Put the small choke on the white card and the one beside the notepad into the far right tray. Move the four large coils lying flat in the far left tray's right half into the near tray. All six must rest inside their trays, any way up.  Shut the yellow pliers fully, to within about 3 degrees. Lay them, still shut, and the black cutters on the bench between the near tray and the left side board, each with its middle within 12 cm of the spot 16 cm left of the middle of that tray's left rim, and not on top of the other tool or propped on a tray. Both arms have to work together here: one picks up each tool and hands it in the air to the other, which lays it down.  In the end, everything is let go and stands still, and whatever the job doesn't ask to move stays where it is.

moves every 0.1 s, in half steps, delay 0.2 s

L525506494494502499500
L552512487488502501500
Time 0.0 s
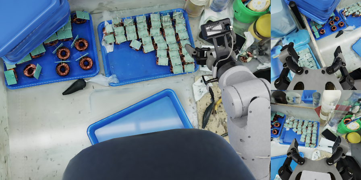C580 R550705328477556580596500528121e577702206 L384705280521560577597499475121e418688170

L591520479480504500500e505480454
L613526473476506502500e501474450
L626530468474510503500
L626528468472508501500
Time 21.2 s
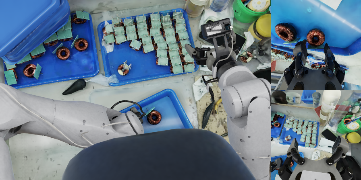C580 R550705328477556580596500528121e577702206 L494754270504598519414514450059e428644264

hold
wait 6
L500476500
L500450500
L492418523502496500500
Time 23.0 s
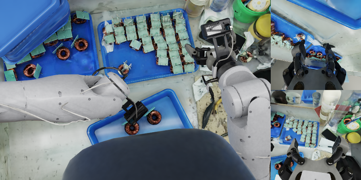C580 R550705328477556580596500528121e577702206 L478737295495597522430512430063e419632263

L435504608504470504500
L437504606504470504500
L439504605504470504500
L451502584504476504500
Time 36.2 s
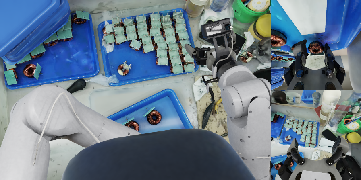C580 R550705328477556580596500528121e577702206 L488755237464593499502500400054e454648265

L498502498500500500509
L498502498
L498502498
hold
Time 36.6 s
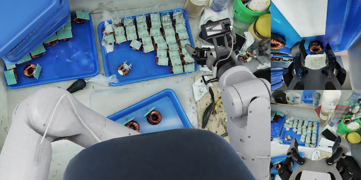C580 R550705328477556580596500528121e577702207 L488756237464593499502500400064e454649264

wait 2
R509510491490504499500 L500474500
R520520482480510500500 L500448500
R533528471468516499500 L492416515503490494500
R542536464460520500500 L483396528503482488500
R546540460456522500487 L469416553504468480500e390414511
R551546455454524499487e663450556 L459444568507456473500e364430493
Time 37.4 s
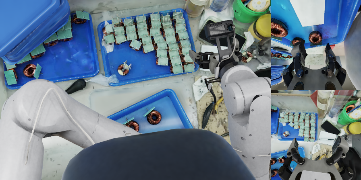C580 R555711322484571568598503520121e579701209 L487744237466594497507500400064e447642266

R551550451454524497478e770380573 L448460577509450473500
R581566438447520487484e752350575 L451466571507450473500
R600576428441522484470e679354562 L451468569507450471500
R607572432445522483477 L451468569507450471500
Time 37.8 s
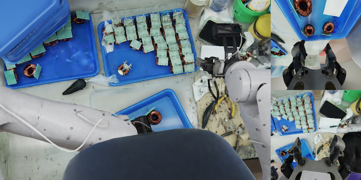C580 R559720313487588545599513503101e599693219 L479734250486599494537500407064e421630263

R584558442457520488465 L451468569507452473500
R562554446462518494475 L453468570507452473500e400508410
R546542458474512495474 L462474557504462478500e427514424
R535530471482510496485 L472484541504470482500
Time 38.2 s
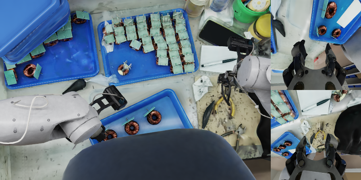C580 R575735298497599511599504485061e622674227 L469728264508600498566493425064e397627249

R516516481490504499492e511480507 L488492521503484490500
R509506495e507486507 L493496505
R506498503
hold
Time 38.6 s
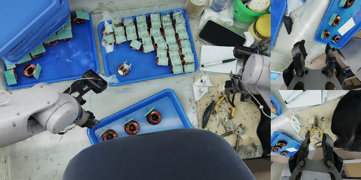C580 R580740293499600500598501480041e624670227 L464725271518598502577487437064e388629239

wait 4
R501524514
R499550528
R494572520
R491580507500498502500e479522510
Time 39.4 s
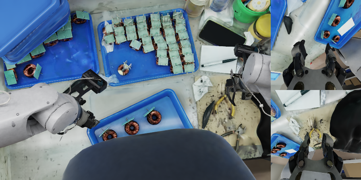C580 R582743295500600500598500480041e624670228 L464725271518598502577487437064e388629239

R492566497e489510509
R498544496
R498522502
R496514500
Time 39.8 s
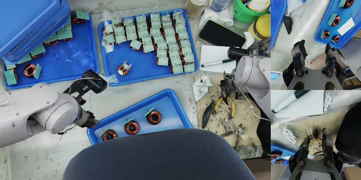C580 R581756297500600500598500480041e620675230 L464724271518598502577487437064e388629239

R496506500500500500460
R496502498500500500460
R494500497500500500473
R496500500500498502486e503492506
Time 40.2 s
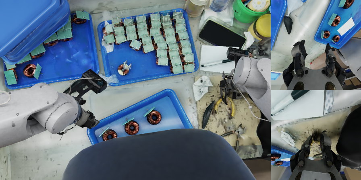C580 R582759297500600500598500480022e619676230 L464724271518598502577487437064e388629239

R496500500500498502486e503492506
R502500500500500500486
hold
hold
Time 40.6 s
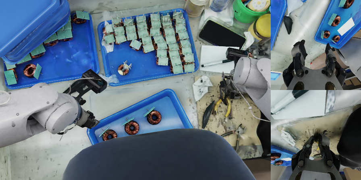C580 R581759297500600500598501481016e620675231 L464724271518598502577487437064e388629239

hold
hold
hold
hold
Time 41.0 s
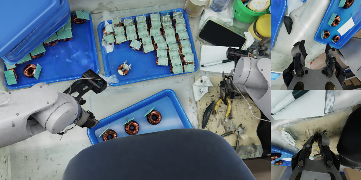C580 R581758297499600500598501480016e620675231 L464724271518598502577487437064e388629239

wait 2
R500474500
R500448500
R489410507501498506490
R481388510503496514490
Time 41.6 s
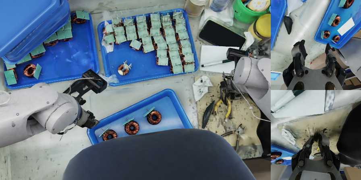C580 R581756296499600499598501480016e621673231 L464724271518598502577487437064e388629239

R456390514505494531490 L504496502497494488500
R435402512506494545490e525464490 L506492503494488475500
R421424506505492551490e515480489 L505490507490478463507
R421436506505492551490 L509486509486474454507
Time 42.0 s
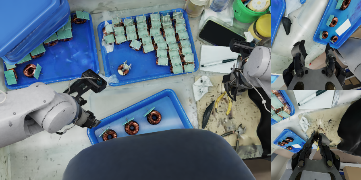C580 R572736297481598499597518483016e625667230 L466723271525597501577481439064e386629236

R409448503503492555490 L509486513487472452508
R401456502503492555490 L513486511485472450505
R393464501503494555490e474542497 L515486510483474448507
R388468499502492557490e466546501 L517488510483476450505e493534469
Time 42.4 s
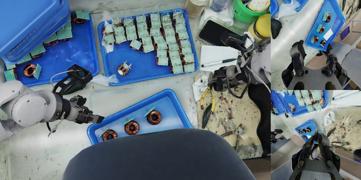C580 R554722298445584499583554490016e625668228 L469719272556583499574450455073e380633226

R386478495500490556490 L519490510481476450505e498540482
R382484496500492556490 L525488511479478448500
R378486496500492556490 L527492511479480448500
R376486494500492556490 L533492511481482448500
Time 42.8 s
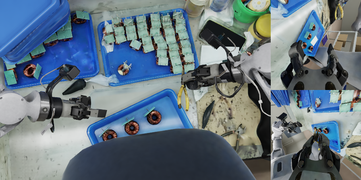C580 R531716298417556497556583496016e617678228 L475715275584554502553419474079e379639221

R376484496500492556490 L537494510479484450500
R378482496500492556490 L541492510479488450500
R400484496500492544490 L538496506482492458500
R422488498499494534490 L532500505485494468500e528560503
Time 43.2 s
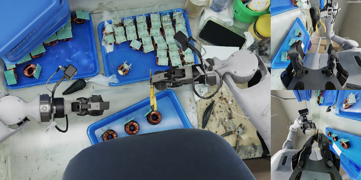C580 R507713297402519492519598500016e601691230 L482710278598518508519402491080e383648224

R460490502500498518490 L516504502492496483500e515540493
R486496501e497498508 L504504500499498494500
R498496502e507494507 L500504500
hold
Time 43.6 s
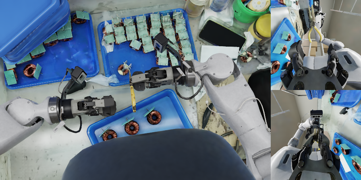C580 R495711296401500489500600499016e589696232 L487709278599500511500400499080e387657225

hold
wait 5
L518500498494500499500
L538500498488500499500
L553498497488500499500
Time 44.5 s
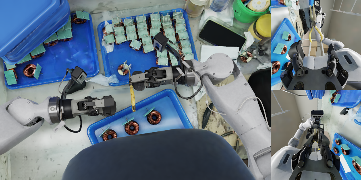C580 R494711296401500489500600499016e590695233 L487710279599500511500400500080e388657226

L553500497490500499500
L544500498
L536500500e514520503
L520500500500502500460e508516497
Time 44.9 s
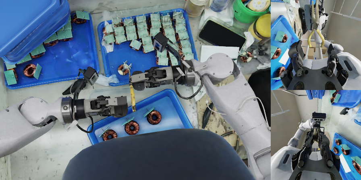C580 R494711296401500489500600500016e590695233 L497710279599500512499400507080e390659228

L508496501500500498460
L500500500500500500460
L500504500500500502460
L500504500500500502460
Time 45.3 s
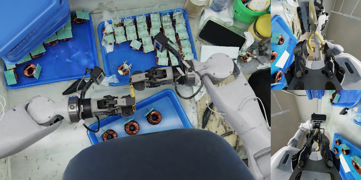C580 R495711296401500489500600500016e590695233 L501709279599499511499400507052e392662229

L500504500498500502460
hold
hold
hold
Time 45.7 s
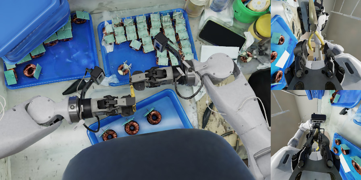C580 R495711296401500489500600500016e590695233 L501709279599500511499400507052e392662229

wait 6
R500498500500500500526
R500498500500500500526
R500500500500500500520
R504510502500500498505
R532510503 L470498495502500500490
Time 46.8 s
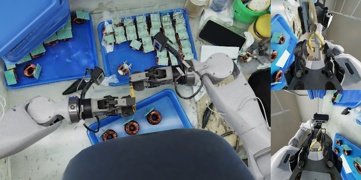C580 R494709296401499488499600500037e590695233 L501710279599501511500400508052e391662228

R556508506498502496500 L443500490502500504490
R589514497494508475500e583468476 L414512473504504524490
R606522480490512459500e613450459 L400514456508510541490
R604526464489512449500 L397514448509514551490
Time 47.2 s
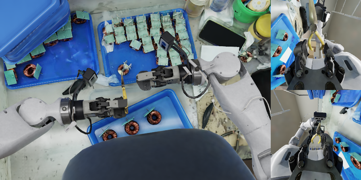C580 R501710297401502489502600499040e595693232 L493711276599505510504400507052e388658225

R591528459485512444500 L403516446509514555490
R587526454485512444500 L407514445511514553490e465438426
R589528455487512444500 L407516445511516553490e475446425
R593530453486512442500 L409522443509514555490
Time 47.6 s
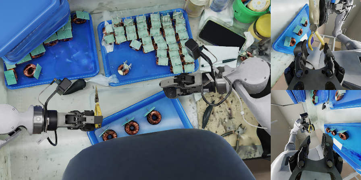C580 R519714291406535497535593487040e615682224 L472717265591542502542409500052e378643213

R595530453486512442500 L409526441509514555490
R601532450487512444500 L409528441509516553490
R606534446485512444500e542420478 L410534439509516553490
R612540443485512446500e536418481 L412540437509514555490
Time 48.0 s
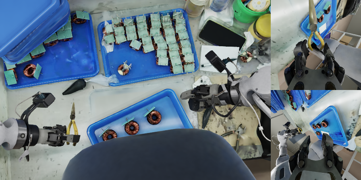C580 R538720283427569500566570473040e628666218 L451723253566575496575434488052e374632199

R614540445487512448500 L412544433509514555490
R619546439485510450505 L415550429507516553490
R615546439484508454505 L417554425505514553490
R613548439486510456500 L438570438502510540490
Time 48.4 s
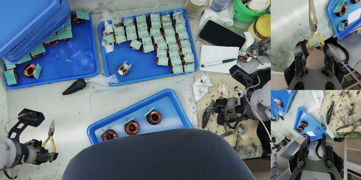C580 R561728273458591499583538460041e635651214 L431732241528596498593472476052e374627191

R608544440486510460500 L457584449501508528490
R586536448487508471500 L477586470499506514490
R577534453489504471500 L496580481
R550524465492502481500 L501558494
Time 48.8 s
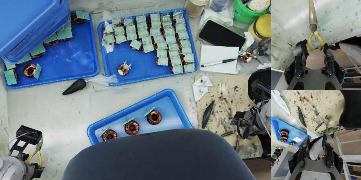C580 R581735264483598494587512451044e637643210 L418747231501600501595499469051e374629192

R524516476493500489500 L501540494
R508510483494500495500 L500524496
R503504492 L500514498e502516496
L502504498e501510492
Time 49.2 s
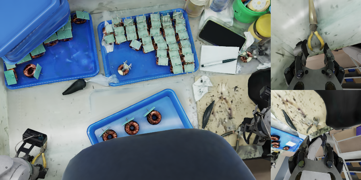C580 R589739259492599490587502450044e638636213 L418758230501600500595499468051e374636197

L502502498
hold
hold
hold
